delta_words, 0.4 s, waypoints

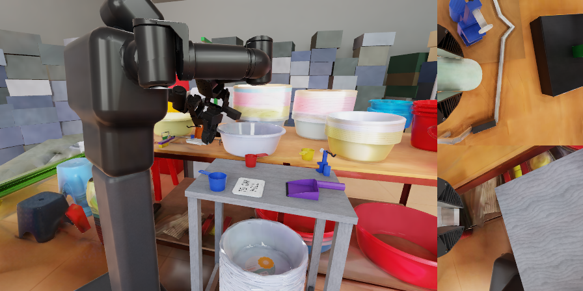R -51 261 981, -21 97 15, -57 0 -82, 24. L -78 301 1298, 22 86 45, 90 0 -44, 45. Camera 360, 0 28 96, 100 0 0

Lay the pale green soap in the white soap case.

R right 0 close 24 L left 24 up 48 near 63 tipaway 2 cw 28 tipright 2 close 45
